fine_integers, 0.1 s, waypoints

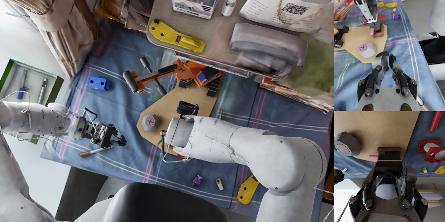R 298 -20 103, 0 1 -100, -4 -100 -1, 68. L 244 178 81, -2 -92 -40, -99 8 -14, 0. Camera 218 8 1192, 16 4 -99, 27 -96 0
29751,-2012,10323,-31301,683,-36,6753,24434,17789,8073,13846,-16534,10626,0

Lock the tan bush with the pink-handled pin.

29740,-1975,10060,-31282,543,-44,2622,24241,21740,8355,12817,-17799,10018,0
